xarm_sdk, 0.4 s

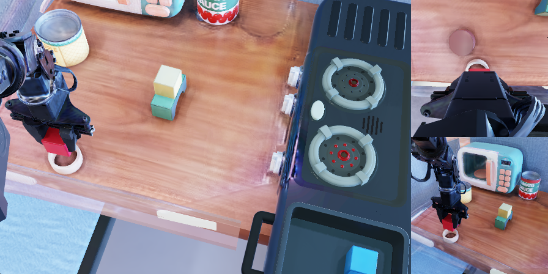R 251 114 64, -1 -1 -100, 5 -100 1, 30. Camera 8 -146 611, 47 14 -87, 28 -96 0
arm.set_servo_cartesian([251.4, 113.7, 64.0, 179.6, 0.6, 3.0])
arm.set_gripper_position(457)

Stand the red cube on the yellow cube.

arm.set_servo_cartesian([253.9, 112.0, 68.0, 179.9, 0.2, 2.7])
arm.set_gripper_position(0)
